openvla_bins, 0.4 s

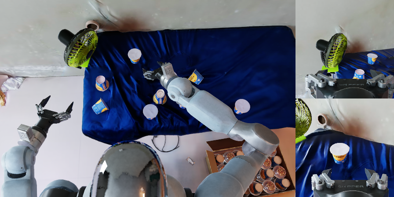R 13 -164 1240, -39 -43 81, 88 -45 19, 81. L -360 0 1037, 27 -71 65, 96 25 -13, 104. Camera 1159, 0 -41 -91

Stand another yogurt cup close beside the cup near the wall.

165 148 111 112 131 112 201 128 128 128 128 128 128 255
